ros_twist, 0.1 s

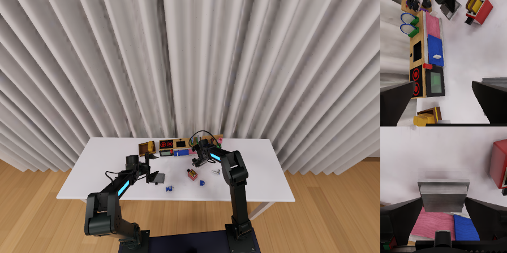R 439 -110 56, 30 16 -94, -49 87 -1, 64. L 364 166 174, 56 -56 -61, -71 6 -70, 81. Camera -112 -5 1016, 68 -4 -73, -6 -100 0

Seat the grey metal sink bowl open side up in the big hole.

right_twist: {linear: {x: -0.004, y: 0.031, z: 0.029}, angular: {x: 0.43, y: 0.27, z: -0.26}}
right_gripper: {position: 0.050}
left_twist: {linear: {x: 0.024, y: -0.160, z: -0.057}, angular: {x: -0.02, y: 0.03, z: -0.04}}
left_gripper: {position: 0.082}
